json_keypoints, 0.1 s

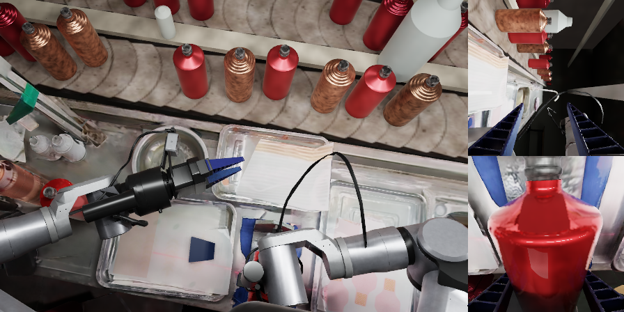R 137 -44 53, -10 0 -99, -1 -100 0, 81. L 381 72 249, 53 -84 -8, 6 -6 100, 64. Camera 179 43 981, 29 5 -96, 18 -98 0
{"right": {"points": [148.9, -44.2, 172.8, 136.9, 5.9, 53.3, 136.3, -94.9, 53.6]}, "left": {"points": [317.8, 173.1, 258.2, 383.6, 69.3, 290.6, 379.0, 74.1, 207.1]}}

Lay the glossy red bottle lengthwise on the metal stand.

{"right": {"points": [146.9, -43.1, 170.8, 134.0, -1.2, 51.3, 133.5, -85.9, 51.7]}, "left": {"points": [317.9, 173.1, 258.2, 383.6, 69.2, 291.4, 379.0, 74.1, 206.5]}}
